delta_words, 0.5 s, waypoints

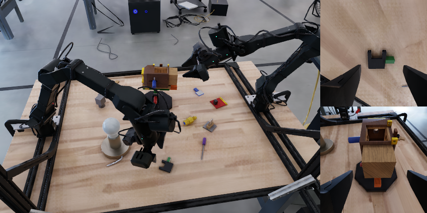R 103 534 788, -87 49 2, 3 1 100, 72. L -10 655 454, 28 96 -1, 38 -10 92, 55. Camera 726, 0 69 73, 100 0 0

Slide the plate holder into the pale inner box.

R right 0 tipaway 0 open 1 L right 12 down 50 near 7 tipnear 1 tipleft 1 open 1
